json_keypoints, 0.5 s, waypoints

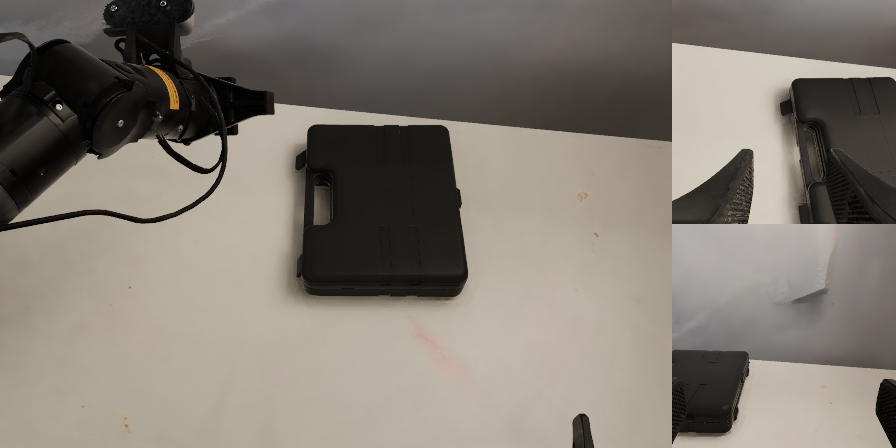R 183 -276 236, 99 11 2, 11 -99 1, 100. L 448 132 287, 70 -13 -70, -2 -99 17, 36. Camera 13 -43 736, 56 7 -82, 12 -99 0
{"right": {"points": [64.1, -289.7, 234.1, 176.8, -217.0, 235.1, 190.0, -335.8, 236.8]}, "left": {"points": [363.6, 148.1, 371.1, 447.0, 104.5, 291.7, 448.0, 159.8, 282.1]}}

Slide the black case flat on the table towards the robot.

{"left": {"points": [444.7, 65.3, 235.7, 505.9, 41.0, 131.7, 500.2, 95.5, 130.0]}}
